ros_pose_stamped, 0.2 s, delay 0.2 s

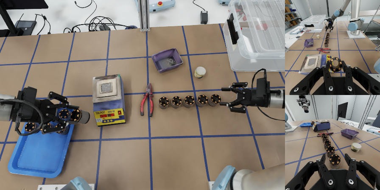R 474 -347 85, 30 83 -46, 94 -34 0, 72. L 359 258 253, 5 -75 -65, -100 -3 -4, 49. Camera 179 -8 793, 41 4 -91, -3 -100 -6
right_pose: {position: {x: 0.4736, y: -0.3465, z: 0.0849}, orientation: {x: -0.700, y: -0.493, z: -0.423, w: 0.298}}
right_gripper: {position: 0.0718}
left_pose: {position: {x: 0.3593, y: 0.2581, z: 0.2528}, orientation: {x: 0.648, y: -0.638, z: 0.311, w: 0.276}}
left_gripper: {position: 0.0495}

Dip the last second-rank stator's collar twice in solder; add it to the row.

right_pose: {position: {x: 0.4736, y: -0.3466, z: 0.0850}, orientation: {x: -0.700, y: -0.493, z: -0.423, w: 0.298}}
right_gripper: {position: 0.0728}
left_pose: {position: {x: 0.3584, y: 0.2381, z: 0.2647}, orientation: {x: 0.662, y: -0.607, z: 0.325, w: 0.296}}
left_gripper: {position: 0.0097}
